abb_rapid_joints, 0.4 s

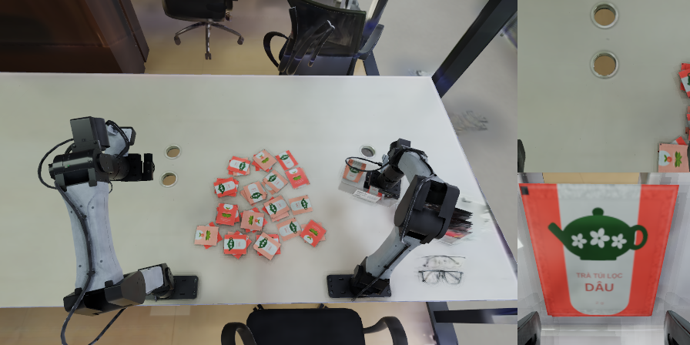R joints -20 111 76 -58 0 2, 319 -421 28, -4 3 -100, -37 -93 -1, 75. L joints 13 76 98 -84 5 10, 273 356 304, 48 1 -88, 2 -100 0, 98. Camera -88 38 969, 46 -3 -89, -1 -100 2
T_ROB_R: MoveAbsJ [-19.7,111.0,75.7,-57.6,-0.4,2.5], vmax, fine, tool0;
T_ROB_R: g_MoveTo 75.2;
T_ROB_L: MoveAbsJ [12.7,76.1,97.8,-83.5,5.4,10.3], vmax, fine, tool0;
T_ROB_L: g_MoveTo 98.2;

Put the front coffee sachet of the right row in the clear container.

T_ROB_R: MoveAbsJ [-20.4,107.8,95.3,-78.4,-0.3,3.1], vmax, fine, tool0;
T_ROB_R: g_MoveTo 70.0;
